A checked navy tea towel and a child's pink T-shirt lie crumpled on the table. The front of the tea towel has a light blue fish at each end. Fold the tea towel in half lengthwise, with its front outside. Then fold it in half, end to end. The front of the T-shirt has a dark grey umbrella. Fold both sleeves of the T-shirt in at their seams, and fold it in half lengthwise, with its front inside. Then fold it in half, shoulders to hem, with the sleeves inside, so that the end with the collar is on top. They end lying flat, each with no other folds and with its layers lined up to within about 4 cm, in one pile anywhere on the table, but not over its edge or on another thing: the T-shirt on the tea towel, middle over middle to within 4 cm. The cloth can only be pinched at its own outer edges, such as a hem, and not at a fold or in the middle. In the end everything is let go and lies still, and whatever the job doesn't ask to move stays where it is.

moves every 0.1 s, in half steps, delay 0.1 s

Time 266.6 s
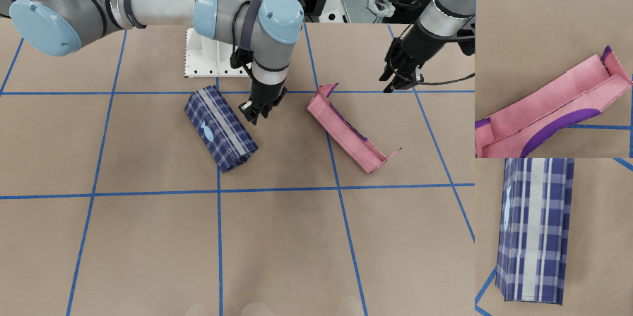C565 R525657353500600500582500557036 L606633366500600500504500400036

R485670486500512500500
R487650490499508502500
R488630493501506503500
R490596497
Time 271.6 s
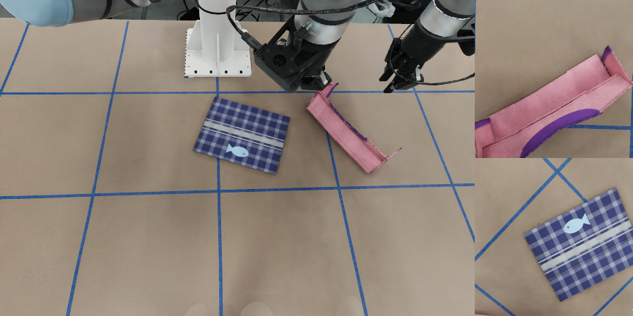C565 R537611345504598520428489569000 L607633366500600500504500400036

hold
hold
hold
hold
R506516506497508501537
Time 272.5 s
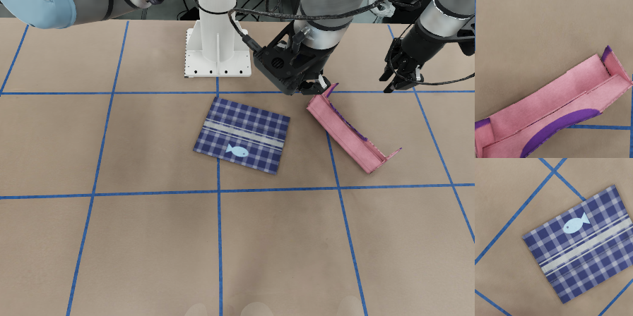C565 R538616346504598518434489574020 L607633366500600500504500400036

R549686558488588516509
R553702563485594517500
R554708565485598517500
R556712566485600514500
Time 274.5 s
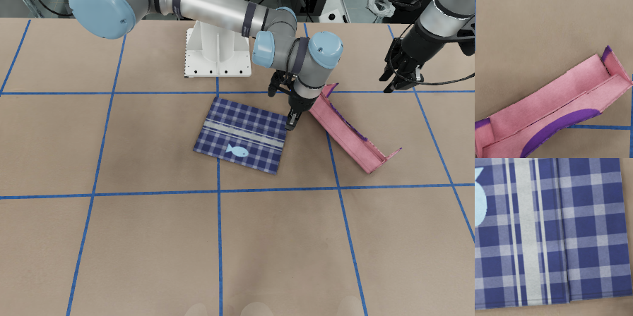C565 R555683367499600500539500592037 L606633366500600500504500400036

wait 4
R489518503500494500500
R481536508500490500500
R469566512500484500500
R456598518500480500500
R464604518500482500500
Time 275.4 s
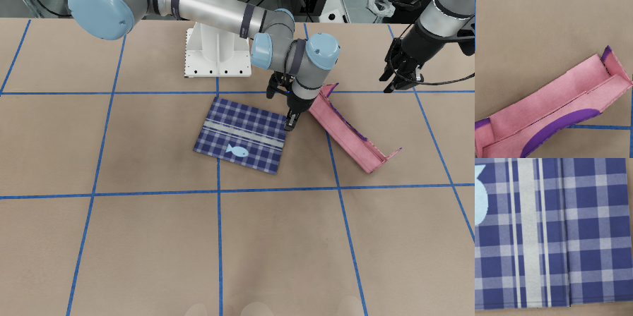C565 R554685367499600500535500594037 L606633366500600500504500400036

R468604514500486500500
R478586510500492500500
R484568507
R490548505500498500463
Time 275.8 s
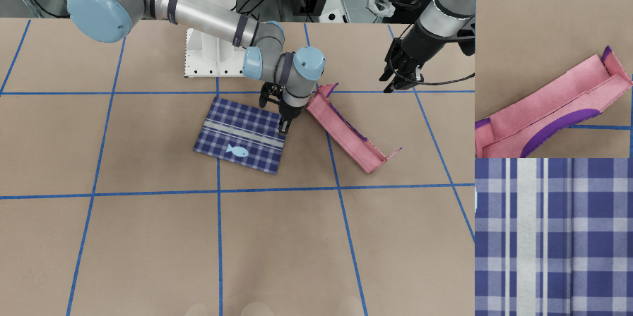C565 R551696369500600500529500596037 L606633366500600500504500400036

R493532503500500500463
R493520503500500500463
R495514501
R495510501502500501476
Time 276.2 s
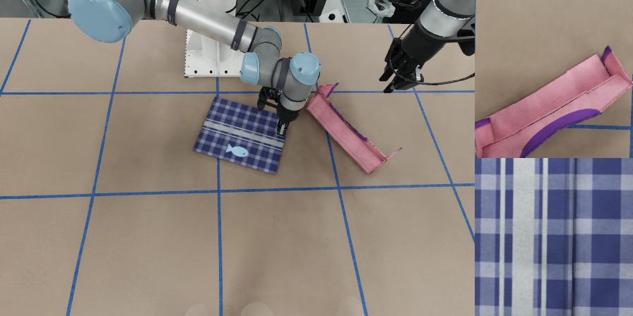C565 R550700369500600500528500596017 L606633366500600500504500400036

R493510503502500501489
R493508503502500501489
R496506502500500500489
R497504501
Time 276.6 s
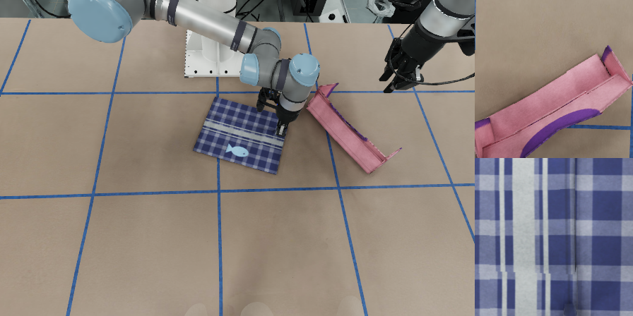C565 R550701369500600500529500596011 L606633366500600500504500400036

hold
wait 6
R500484500
R501470498499498502490
R499434497499494502490
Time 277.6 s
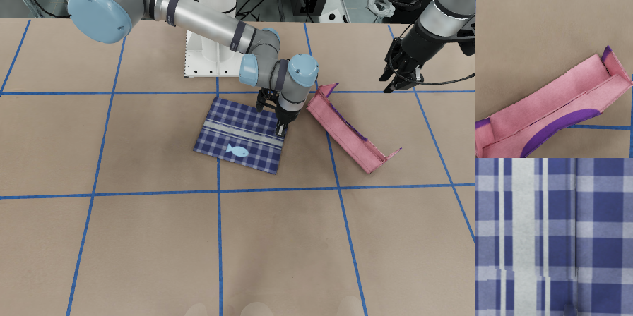C565 R549701369500600500528500596011 L606633366500600500504500400036

R501400494499490502490
R500368488500484500490
R499346483500480500490
R494324475504462498490
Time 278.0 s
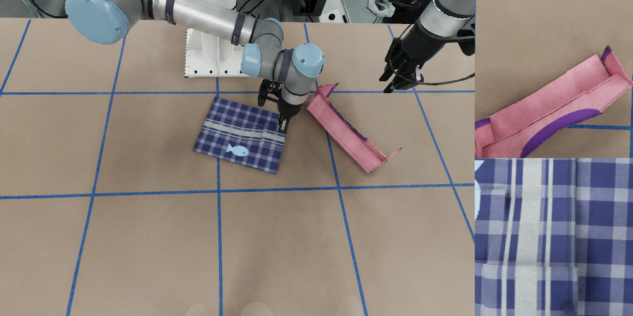C565 R550691369499600500525500597011 L606633366500600500504500400036

R492310467507448497490
R488296458510428495490
R488286451513414494490
R492274448515402490490
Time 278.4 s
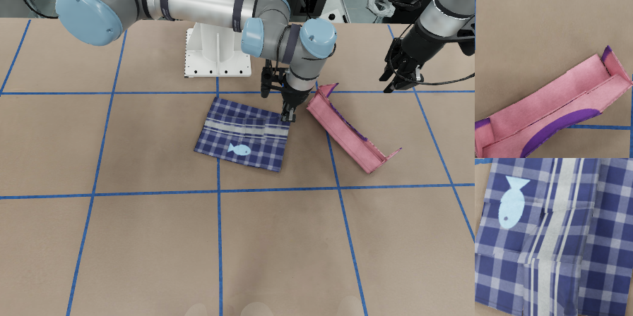C565 R548671366500600503505497600011 L606633366500600500504500400036

R491270445514396488490
R489268444515394483490
R489268444516392482490
R487268443514392480490
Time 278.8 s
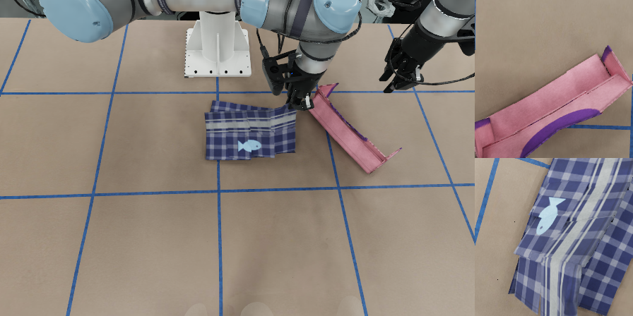C565 R547645360501599510464491593011 L606633366500600500504500400036

R487268443513392478490
R487266443513394475490
R489266444513394475490
R488266446514400473490
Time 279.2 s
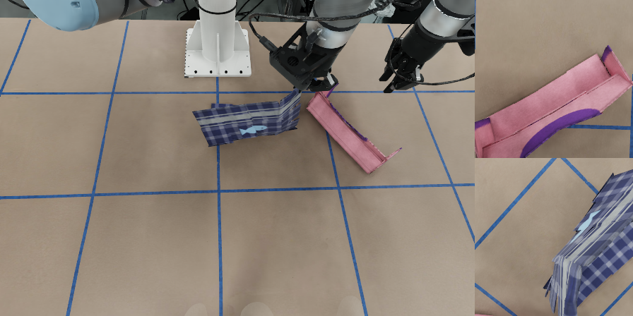C565 R545619353503598518426491567011 L606633366500600500504500400036

R489268449514406473490
R491266457515426474490
R493264465518446478490
R497262475520466482490
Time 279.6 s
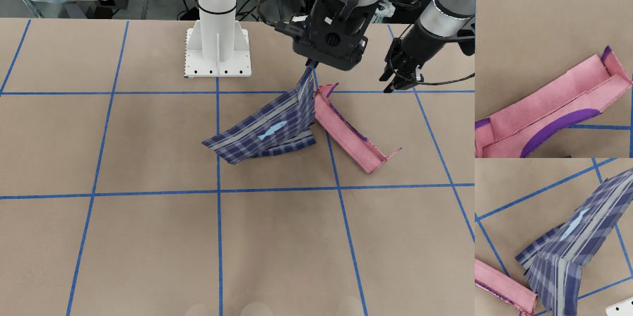C565 R543592347505597526406496533011 L606633366500600500504500400036

R497260482522482487490
R499266486522490490490
R497270489522496490490
R498304492519498492490
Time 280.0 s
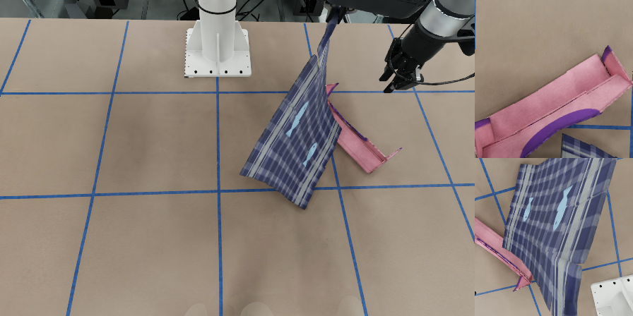C565 R543565344507593535403499523011 L606633366500600500504500400036

R499338495516500493490
R498388499509500496490
R500428500507500497490
R499456502
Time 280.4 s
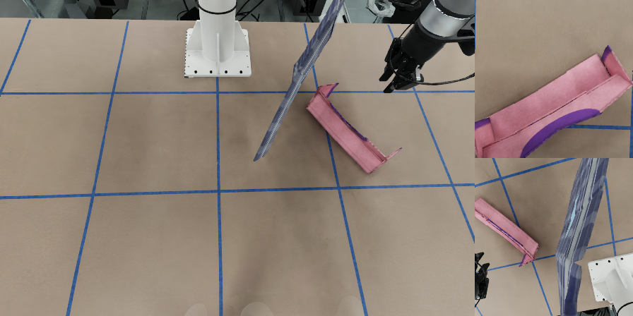C565 R543546343509590542402500522011 L606633366500600500504500400036

R501474503
R501482503
R501486503
R502488501
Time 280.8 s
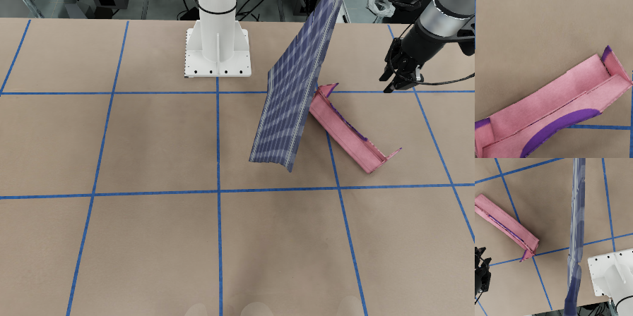C565 R543543343510590543402500522011 L606633366500600500504500400036

R500492500
hold
hold
hold
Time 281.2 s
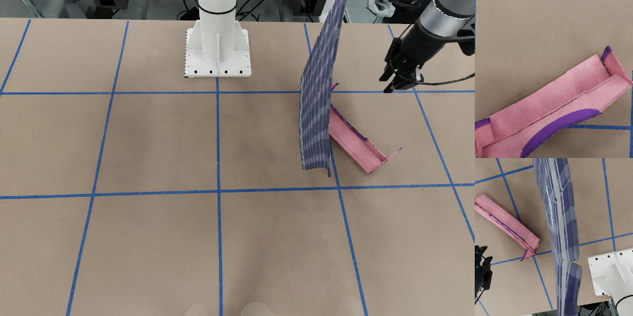C565 R543541343510590543402500522011 L606633366500600500504500400036

hold
hold
hold
hold
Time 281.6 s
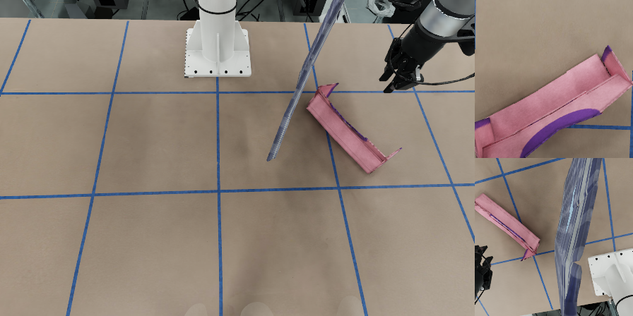C565 R543541343510590543402501522011 L606633366500600500504500400036

R500504500
R500504500
R500504500
hold
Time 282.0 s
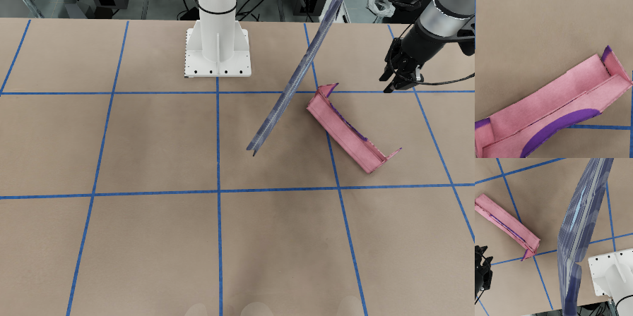C565 R543541343510590543402501522011 L606633366500600500504500400036

hold
hold
hold
hold
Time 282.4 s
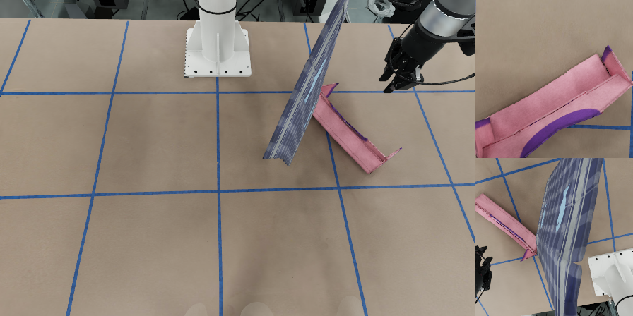C565 R543542343510590543402500522011 L606633366500600500504500400036

hold
hold
hold
hold
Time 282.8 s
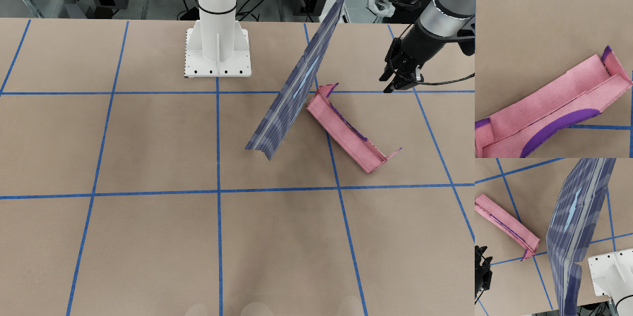C565 R543542343510590543402500522011 L606633366500600500504500400036

hold
hold
hold
hold
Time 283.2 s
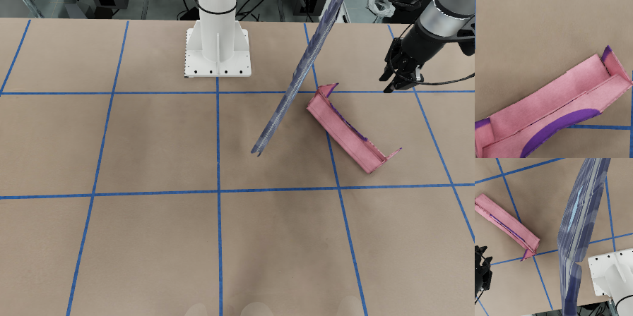C565 R543542343510590543402500522011 L606633366500600500504500400036

hold
hold
hold
hold
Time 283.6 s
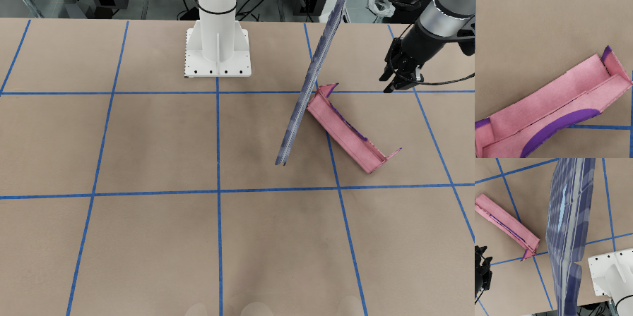C565 R543542343510590543402500522011 L606633366500600500504500400036

hold
hold
hold
hold
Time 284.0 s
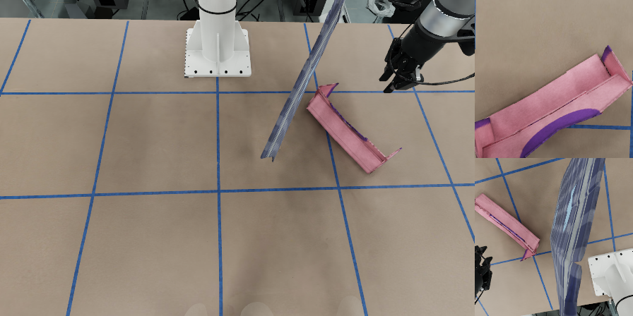C565 R543542343510590543402500522011 L606633366500600500504500400036

hold
hold
hold
hold
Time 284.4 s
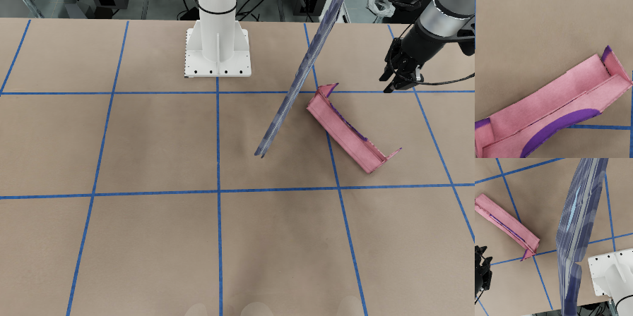C565 R543542343510590543402500522011 L606633366500600500504500400036

hold
hold
hold
hold
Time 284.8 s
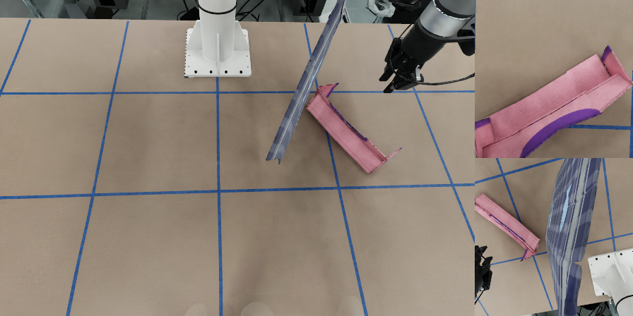C565 R543542343510590543402500522011 L606633366500600500504500400036

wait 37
R490508501
R481516505
R457536509
R434554512
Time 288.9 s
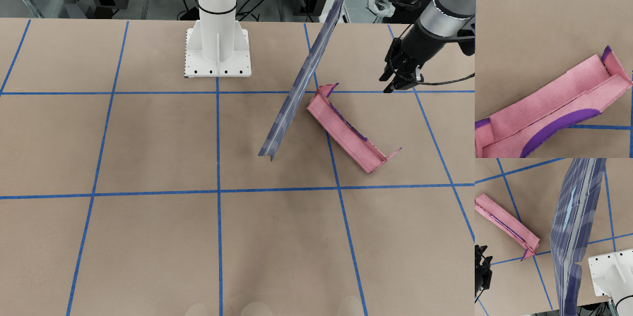C565 R542542343510590543402501522011 L606633366500600500504500400036

R417570518
R402580523
R387590528
R376596531
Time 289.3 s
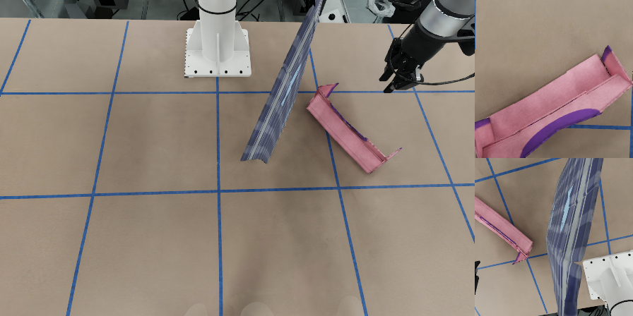C565 R533549345510590542402501522011 L606633366500600500504500400036

R356602537
R339606538
R324610544
R314612545
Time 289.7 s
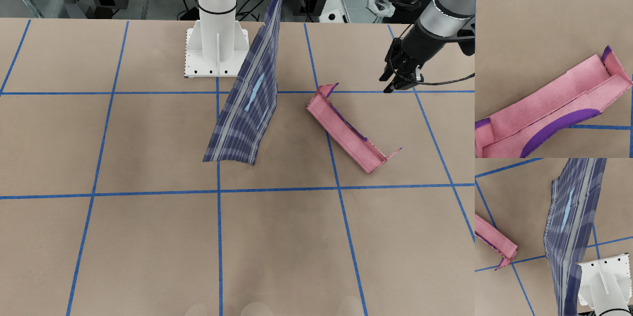C565 R517560349510590543402501522011 L606633366500600500504500400036

R307612545
R304612546
R306618547
R312624545
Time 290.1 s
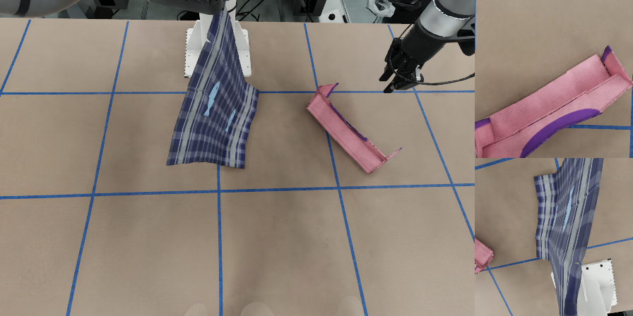C565 R495574354510590543402501522011 L606633366500600500504500400036

R317634544
R324640544
R328646541
R333652541
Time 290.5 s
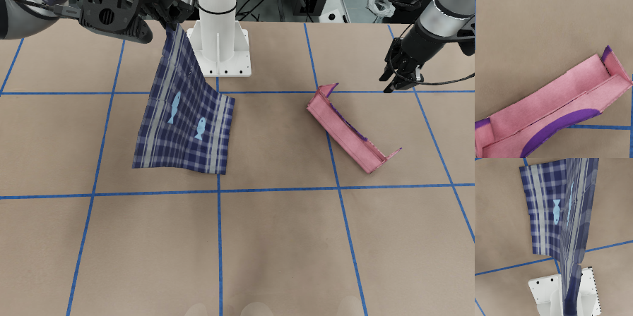C565 R473589359510590543402501522011 L606633366500600500504500400036

R336654544
R336656544
R336656544
R336656544
